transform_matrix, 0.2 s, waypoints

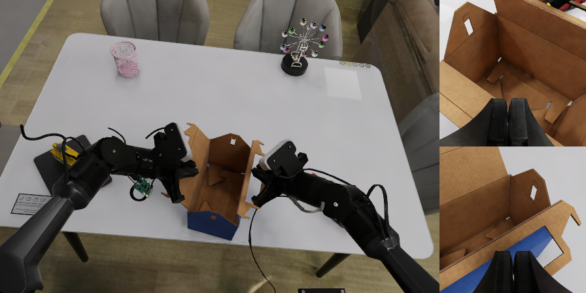R 310 -91 205, 55 52 -65, 71 -70 3, 0. L 304 70 202, 29 -67 -68, -93 -37 -3, 0. Camera 6 47 814, 51 -6 -86, 3 -100 9
right matrix: 0.442 0.712 0.545 0.310 0.485 -0.701 0.523 -0.091 0.755 0.033 -0.655 0.205; gripper: 0.000
left matrix: 0.230 -0.930 0.285 0.304 -0.644 -0.366 -0.672 0.070 0.730 -0.029 -0.683 0.202; gripper: 0.000

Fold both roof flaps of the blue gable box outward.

right matrix: 0.472 0.711 0.521 0.304 0.477 -0.703 0.528 -0.117 0.742 -0.001 -0.671 0.181
left matrix: 0.251 -0.929 0.272 0.307 -0.629 -0.370 -0.684 0.091 0.736 0.000 -0.677 0.187
